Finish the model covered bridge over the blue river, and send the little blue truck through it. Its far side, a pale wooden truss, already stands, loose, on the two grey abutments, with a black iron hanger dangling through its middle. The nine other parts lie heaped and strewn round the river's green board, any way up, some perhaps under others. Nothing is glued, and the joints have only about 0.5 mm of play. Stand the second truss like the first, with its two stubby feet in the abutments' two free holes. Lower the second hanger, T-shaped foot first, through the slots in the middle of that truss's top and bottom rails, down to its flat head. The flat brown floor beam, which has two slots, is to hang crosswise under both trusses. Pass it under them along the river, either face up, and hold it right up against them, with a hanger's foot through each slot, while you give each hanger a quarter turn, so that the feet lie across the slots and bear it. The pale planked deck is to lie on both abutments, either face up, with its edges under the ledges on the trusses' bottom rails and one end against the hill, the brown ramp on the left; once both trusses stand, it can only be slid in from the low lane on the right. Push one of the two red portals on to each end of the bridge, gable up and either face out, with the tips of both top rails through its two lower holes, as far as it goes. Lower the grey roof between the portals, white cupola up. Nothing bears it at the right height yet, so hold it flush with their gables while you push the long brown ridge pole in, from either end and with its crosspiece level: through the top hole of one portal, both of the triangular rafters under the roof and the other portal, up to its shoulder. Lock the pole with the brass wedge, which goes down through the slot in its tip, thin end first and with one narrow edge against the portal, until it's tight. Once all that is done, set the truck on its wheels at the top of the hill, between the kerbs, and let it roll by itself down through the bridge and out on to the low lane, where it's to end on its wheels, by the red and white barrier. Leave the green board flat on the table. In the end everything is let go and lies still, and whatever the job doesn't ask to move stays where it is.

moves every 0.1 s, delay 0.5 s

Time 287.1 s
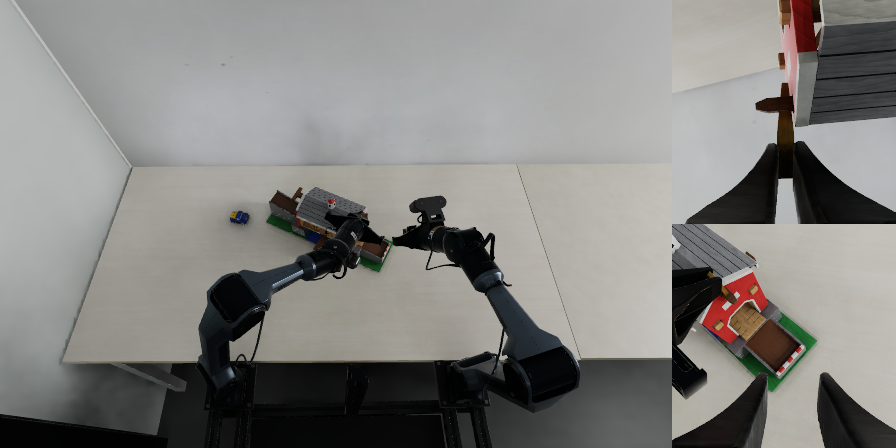C558 R546708375473576559596514525030 L517721395535550579411492545009

L498510497
L498510498
L498510498
L498510498
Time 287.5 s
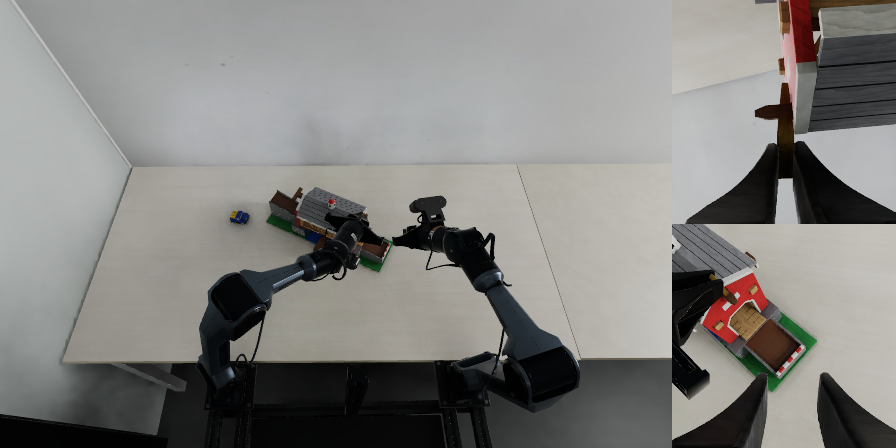C558 R546708375473576559596514525030 L517723395535550579411492545009

L498510498
L497510498
L497509498
L498509498
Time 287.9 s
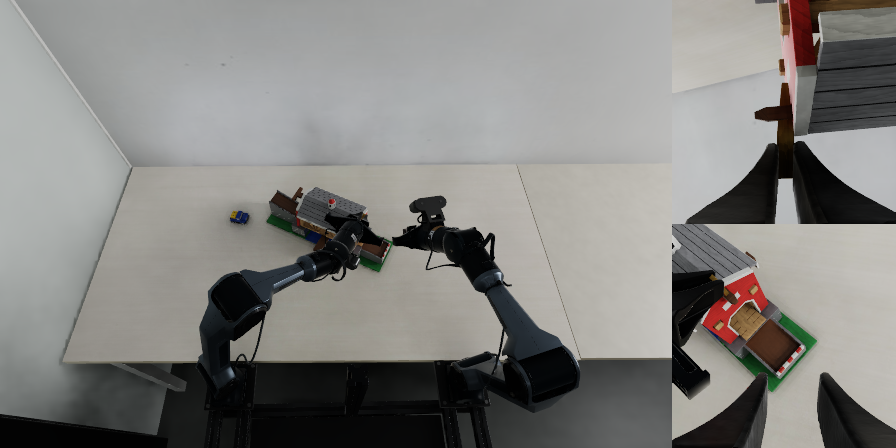C558 R546708375473576559596514525030 L517723395535549580411492545009

L498508498
L498508498
L498508499
L498507499
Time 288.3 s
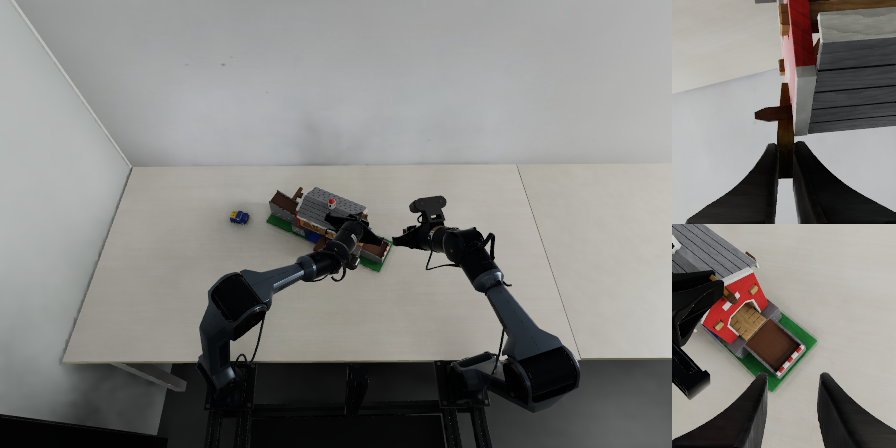C558 R546708375473576559596514525030 L517723395535549580411491545009

L498506499
L498502500500500500492
L498498501500502500492
L498498501500502500520
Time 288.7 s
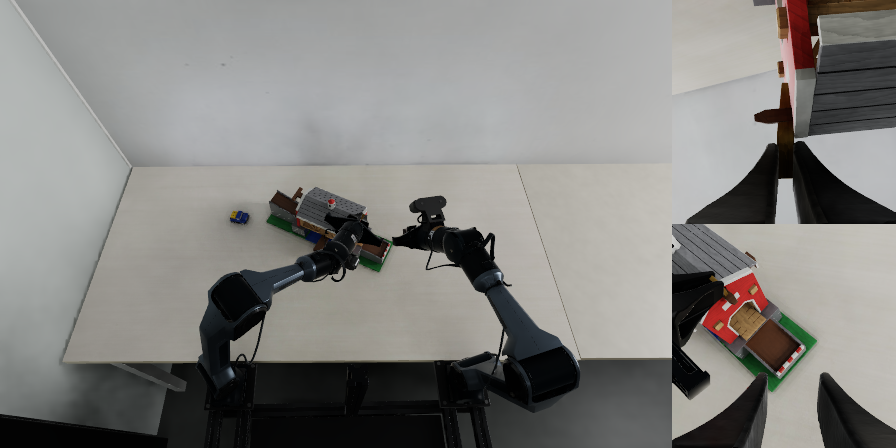C558 R546708375473576559596514525030 L517723395535549580411491545009

L499499499500502500520
L499497500501501500513
L501492502
L501492502
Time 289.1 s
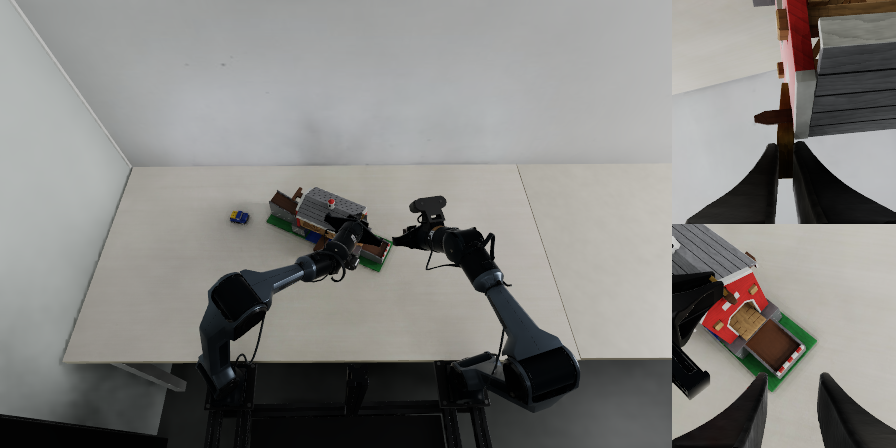C558 R546708375473576559596514525030 L517723395535549580411491545009

L501492502
L500492502
L500492502
L500493502
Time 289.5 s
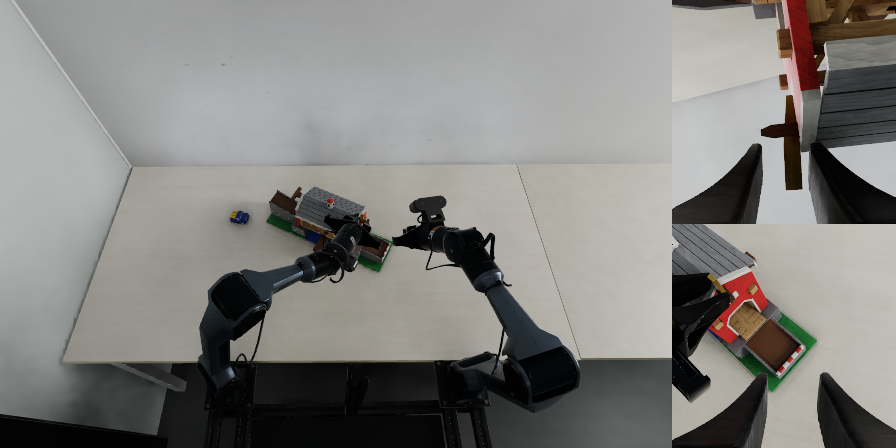C558 R546708375473576559596514525030 L517725394536551578412490547027

L500493501
L500493501
L500494501
L500494501
L501495501
L502495500
L502495500
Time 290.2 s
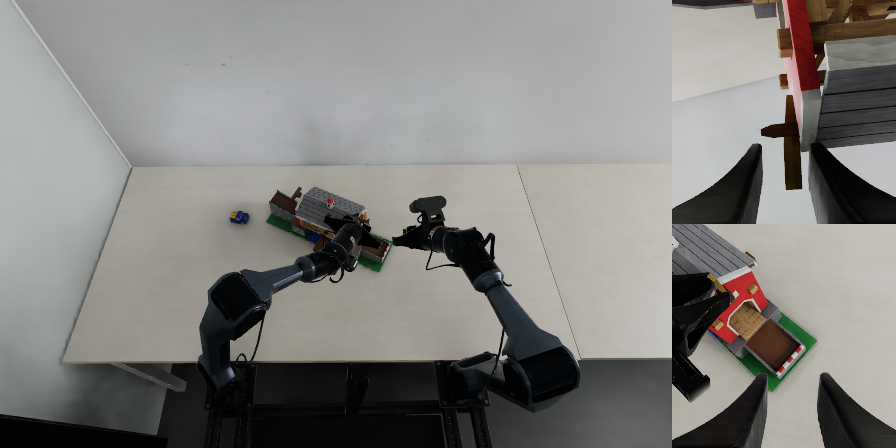C558 R546708375473576559596514525030 L517725394536551578412491547027

L501491497
L501487494
L499485492
L497485491
L492482493498498497500
L487480495496496495500
L478480503493491487500
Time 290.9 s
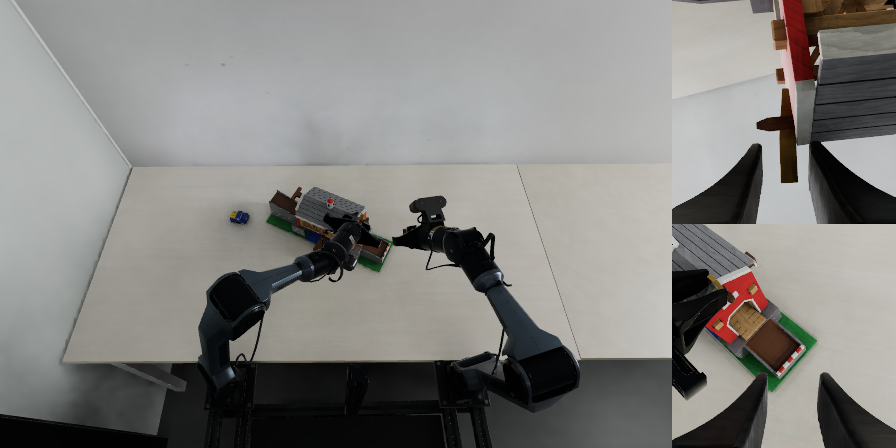C558 R546708375473576559596514525030 L516723395536550579412490547027

L471482511491487481500
L463482519489484474540
L460482522487483469540
L459482522487482465528
